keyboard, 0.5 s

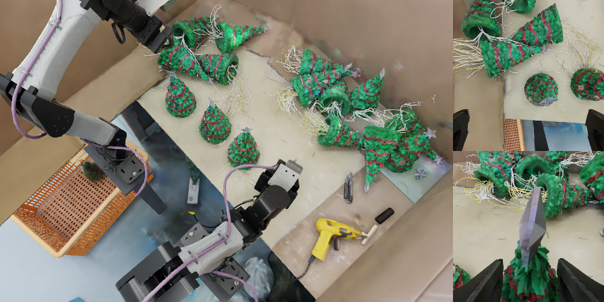R 165 859 274, 51 38 77, 83 1 -55, 41. L -174 677 577, 32 89 33, 70 2 -71, 90. Camera 989, 0 93 36, 100 0 0

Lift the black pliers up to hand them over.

R> r3 s1 z27
